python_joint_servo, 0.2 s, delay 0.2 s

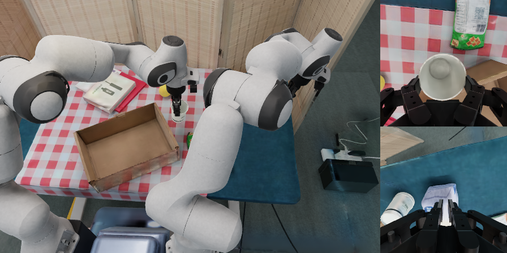R joints -21 36 -17 -86 23 114 15, 590 -605 173, 5 20 -98, -96 28 1, 10. L joints -22 26 -19 -103 10 128 -5, 507 -153 163, -1 0 -100, -100 -10 1, 67. Camera -236 -262 1065, 58 4 -81, 7 -100 0
right.servo_j([-0.373, 0.627, -0.295, -1.500, 0.404, 1.995, 0.260])
right.gripper.move(0.010)
left.servo_j([-0.378, 0.461, -0.323, -1.803, 0.170, 2.231, -0.087])
left.gripper.move(0.067)

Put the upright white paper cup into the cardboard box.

left.servo_j([-0.319, 0.282, -0.379, -1.938, 0.129, 2.195, 0.158])
